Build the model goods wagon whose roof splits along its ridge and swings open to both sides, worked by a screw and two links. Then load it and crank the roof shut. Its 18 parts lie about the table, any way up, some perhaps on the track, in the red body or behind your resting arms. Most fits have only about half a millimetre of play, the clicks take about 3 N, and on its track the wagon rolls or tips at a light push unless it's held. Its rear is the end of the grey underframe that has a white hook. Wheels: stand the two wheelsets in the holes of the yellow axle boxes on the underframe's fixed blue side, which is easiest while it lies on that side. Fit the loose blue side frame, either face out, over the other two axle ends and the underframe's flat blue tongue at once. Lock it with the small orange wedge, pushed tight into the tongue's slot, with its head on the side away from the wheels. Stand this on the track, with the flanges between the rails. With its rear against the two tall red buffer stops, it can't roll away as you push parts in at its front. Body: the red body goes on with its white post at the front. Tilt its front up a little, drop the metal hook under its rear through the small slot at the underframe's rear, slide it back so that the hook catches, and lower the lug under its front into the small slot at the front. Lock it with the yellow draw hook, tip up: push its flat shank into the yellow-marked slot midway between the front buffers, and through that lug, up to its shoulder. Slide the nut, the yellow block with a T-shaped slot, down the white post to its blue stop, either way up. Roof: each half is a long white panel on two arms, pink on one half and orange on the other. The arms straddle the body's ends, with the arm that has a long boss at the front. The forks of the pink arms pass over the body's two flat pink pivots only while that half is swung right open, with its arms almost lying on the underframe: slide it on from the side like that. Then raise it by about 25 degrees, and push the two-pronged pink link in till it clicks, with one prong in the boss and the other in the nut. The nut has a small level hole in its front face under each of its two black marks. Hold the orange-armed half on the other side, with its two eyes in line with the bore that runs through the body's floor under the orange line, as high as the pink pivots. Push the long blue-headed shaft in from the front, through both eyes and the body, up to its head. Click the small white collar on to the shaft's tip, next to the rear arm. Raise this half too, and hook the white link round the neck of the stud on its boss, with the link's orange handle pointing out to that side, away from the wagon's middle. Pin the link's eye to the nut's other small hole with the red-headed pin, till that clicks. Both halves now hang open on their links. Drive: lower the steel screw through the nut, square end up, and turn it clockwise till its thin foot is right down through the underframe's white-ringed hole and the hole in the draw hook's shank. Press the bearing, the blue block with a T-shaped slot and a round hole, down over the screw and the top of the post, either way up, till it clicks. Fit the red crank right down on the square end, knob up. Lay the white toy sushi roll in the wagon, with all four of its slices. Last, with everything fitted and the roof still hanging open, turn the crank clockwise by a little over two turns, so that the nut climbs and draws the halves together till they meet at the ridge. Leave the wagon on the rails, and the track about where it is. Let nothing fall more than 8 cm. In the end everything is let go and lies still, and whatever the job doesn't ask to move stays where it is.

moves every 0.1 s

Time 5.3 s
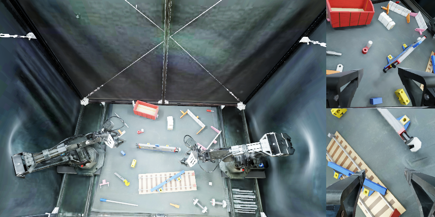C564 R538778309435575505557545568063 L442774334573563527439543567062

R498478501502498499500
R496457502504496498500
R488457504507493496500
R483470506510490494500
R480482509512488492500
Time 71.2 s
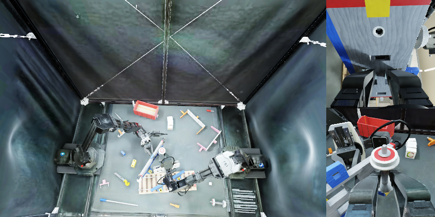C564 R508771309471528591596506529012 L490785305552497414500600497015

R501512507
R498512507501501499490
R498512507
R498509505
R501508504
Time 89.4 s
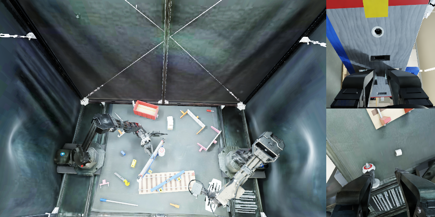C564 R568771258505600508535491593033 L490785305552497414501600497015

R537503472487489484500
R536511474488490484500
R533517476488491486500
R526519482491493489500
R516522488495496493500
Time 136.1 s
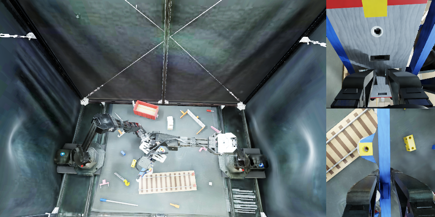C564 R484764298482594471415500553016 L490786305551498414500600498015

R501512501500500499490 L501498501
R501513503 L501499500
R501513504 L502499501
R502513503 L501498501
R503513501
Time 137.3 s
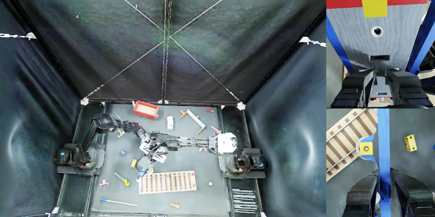C564 R484766298481594471415500553015 L490786305551498414500600498015

R500505501
R500505501
R500505501
R500505501 L501499501
R500505501 L501498500
R501505501
R500505501 L501499501
R500505501
R500505501
R500505501
R500505500
R500505501
R500502502498500502490
R500499501496500504490
R501500499496500503490
R502501496
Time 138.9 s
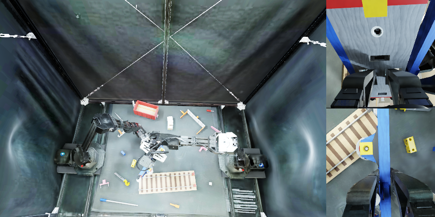C564 R484766298479592468415499553015 L490785305551498414500600497015

R499502497
R498505497
R498505497
R497506498
R499509501
R501512503500500498490
R501508503
R502505502500500500490
R502507500
R502511499500499499490
R502513498
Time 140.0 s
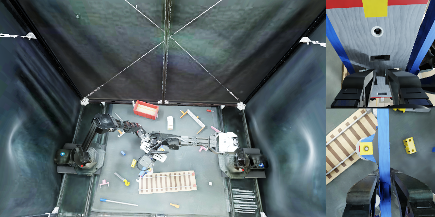C564 R484766298478592468416499554015 L490785305551498414500600497015

R502513497
R502513497
R501511498
R501509501
R500507502
R501507502
R501507501
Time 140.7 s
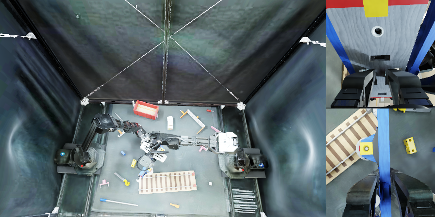C564 R484766298479592467416499554015 L490785305551497414500600497015

R500508500
R500507500
R500508500
R500508500
R500508500
R500508500
R500507499
R500508500
R500507500
R500508500
R500508500
R500507499
R500508499
R500507500
R500507501
R500507500
R500504500
R500500500500500500490
R500501500500500500523
R500501500500500500523
R501500500500500500518
L499503499
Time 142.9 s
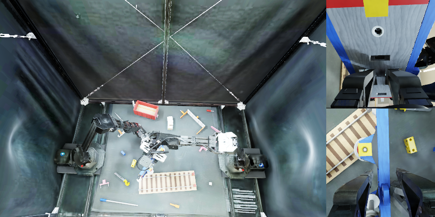C564 R484766298479592468415500553037 L490785305552496415501600496015

L499502500
L499503500
L499502500
R505494501 L499502499
R508487503 L499503499
R511482506 L499502499
R512477506 L499502499
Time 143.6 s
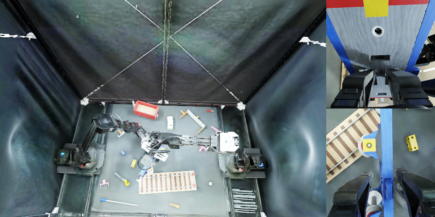C564 R486764299480592468415500553037 L490785305552496415501600496015

R512478507 L499502499
R512478506 L499503499
R508484504 L499503499
R504490502 L499502499
R502494501 L499502499
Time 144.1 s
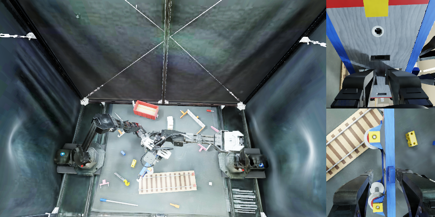C564 R489760301480592468416500554037 L490785305552496415501600496015

R501495500 L499503500
R501495501 L499502500
R501494500 L499503499
R501494501
R501494500
R501494501
R500494501
R501494500
R501494500
R501494501
R500493500
R501495500
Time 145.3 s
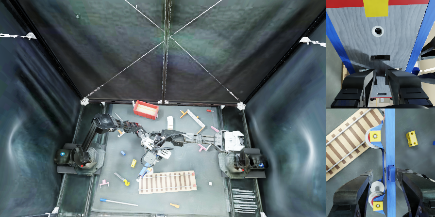C564 R490759301480592468416500554037 L490785305552497414500600497015

R500496500
R500496501
R501496500
R500496500
R500496500
R500496500
R500496500
R500496500
R500496501
R500496501
R505486493503494502500
R510476485505488502500
R514480477508482503500
R515488469509479504500
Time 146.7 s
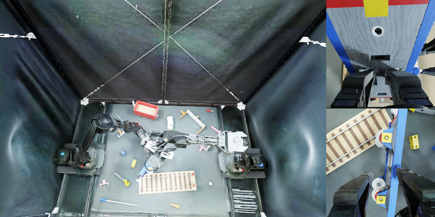C564 R494754296482594471409495541037 L490785305552497414501600497015

R515494469510478504500
R516498470509479503500
R517500472509479502500
R517500472510479502500
R517501471510479502500 L499496499505504496490
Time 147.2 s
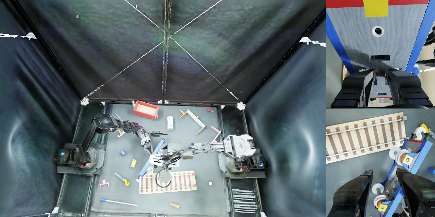C564 R501753283486597479401487508037 L490785305551498414501600498015

R518501470510479503500 L498492498510509491490
R517501471510479503500 L499488498514512488490
R517500473510479503500 L501483498516513486490
R517502472509479502500 L500483496516514485490
R517501472510479502500 L500483495516515485490
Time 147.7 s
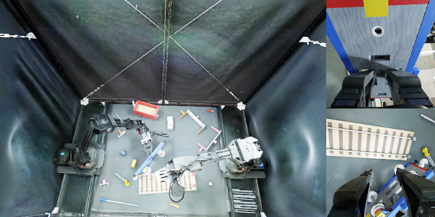C564 R510753269487599489405484474037 L489783305536508407517597515015

R517501472510479502500 L500483495516515485490
R518501472510479502500 L501482495516514485490
R518502472510479502500 L501482496516514485490
R518502473510478502500 L501482496516514486490
R518502473510478502500 L501482496516514486490
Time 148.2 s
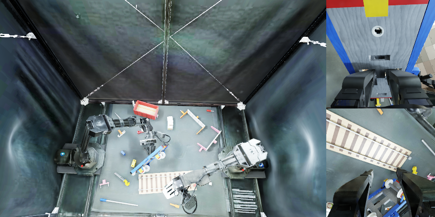C564 R518754257485599498419487443037 L488778304519523405539587529015

R518502473510479502500 L502482497516514485490
R518502472510479503500 L503483496515514485490
R518502472510478503500 L503484496515514486490
R517503473511479502495 L503485496516515486490
R518505473511479502495 L504484497516515486490
